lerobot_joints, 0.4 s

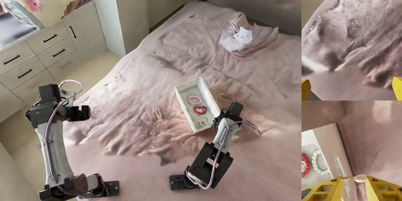R joints -41 80 59 -52 -3 49, 232 -416 112, 27 -15 -95, -96 -4 -26, 26. L joints 14 78 101 -84 6 12, 280 281 306, 48 1 -88, 1 -100 -1, 94. Camera -117 -39 979, 54 -3 -84, -8 -100 -2
{"right_j1.pos": -40.6, "right_j2.pos": 80.3, "right_j3.pos": 59.2, "right_j4.pos": -51.6, "right_j5.pos": -3.3, "right_j6.pos": 49.0, "right_grip.pos": 28, "left_j1.pos": 13.8, "left_j2.pos": 78.5, "left_j3.pos": 100.7, "left_j4.pos": -84.1, "left_j5.pos": 5.6, "left_j6.pos": 11.5, "left_grip.pos": 100}

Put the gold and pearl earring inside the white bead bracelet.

{"right_j1.pos": -35.9, "right_j2.pos": 80.5, "right_j3.pos": 63.7, "right_j4.pos": -50.2, "right_j5.pos": -0.3, "right_j6.pos": 31.5, "right_grip.pos": 24, "left_j1.pos": 13.8, "left_j2.pos": 78.5, "left_j3.pos": 100.7, "left_j4.pos": -84.1, "left_j5.pos": 5.6, "left_j6.pos": 11.5, "left_grip.pos": 100}
